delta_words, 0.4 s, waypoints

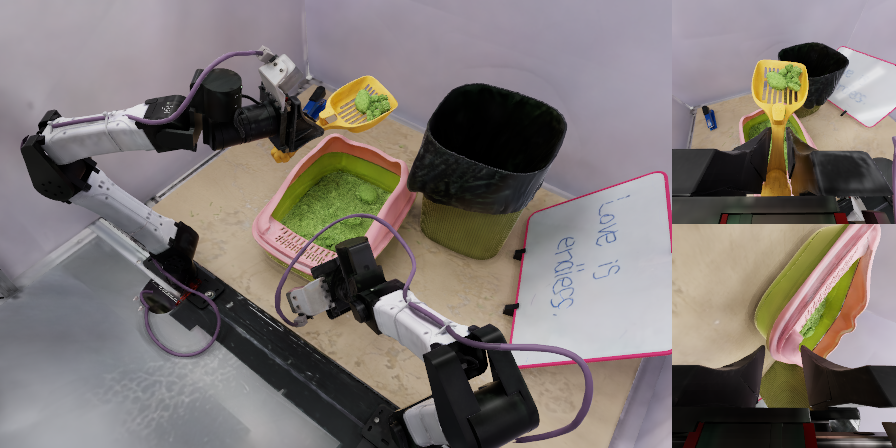R 21 842 560, -35 70 62, -34 -71 61, 52. L -40 567 690, 84 15 53, 53 1 -85, 24. Camera 938, 0 78 63, 100 0 0

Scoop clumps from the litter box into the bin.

R right 0 tipaway 0 close 7 L right 1 up 5 near 1 cw 1 tipright 1 close 24
